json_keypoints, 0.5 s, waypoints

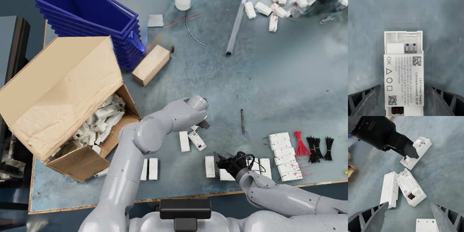R 302 -175 121, 69 44 -58, 11 -85 -52, 46. L 474 -89 22, 14 -12 -98, -65 -76 0, 48. Camera 50 34 1220, 36 -1 -93, 0 -100 1
{"right": {"points": [219.3, -227.7, 190.1, 298.5, -147.0, 138.1, 305.5, -202.8, 103.9]}, "left": {"points": [457.7, -74.9, 139.9, 451.9, -114.7, 21.8, 496.4, -62.8, 21.9]}}

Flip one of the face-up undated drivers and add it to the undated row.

{"right": {"points": [240.0, -275.0, 205.9, 317.1, -180.2, 178.8, 326.7, -229.3, 128.0]}, "left": {"points": [457.4, -74.3, 164.0, 459.2, -104.2, 45.9, 486.8, -71.9, 45.7]}}
